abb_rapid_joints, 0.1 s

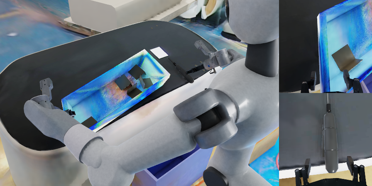R joints 10 34 2 -83 35 47 0, 557 -433 844, 74 -5 -67, -8 -100 -1, 71. L joints -41 39 18 -57 -16 52 -53, 588 353 892, 51 -44 -74, -37 -89 26, 56. Camera -255 632 1640, 62 -51 -59, -63 -78 1
T_ROB_R: MoveAbsJ [9.5,34.5,2.3,-83.3,34.7,47.3,0.3], vmax, fine, tool0;
T_ROB_R: g_MoveTo 70.6;
T_ROB_L: MoveAbsJ [-40.8,38.6,17.8,-57.1,-15.7,51.6,-52.9], vmax, fine, tool0;
T_ROB_L: g_MoveTo 55.6;

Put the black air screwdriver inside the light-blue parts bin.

T_ROB_R: MoveAbsJ [10.2,34.9,1.9,-82.3,34.6,46.9,0.7], vmax, fine, tool0;
T_ROB_L: MoveAbsJ [-42.2,38.9,18.9,-55.3,-15.4,50.9,-53.9], vmax, fine, tool0;
T_ROB_L: g_MoveTo 55.5;
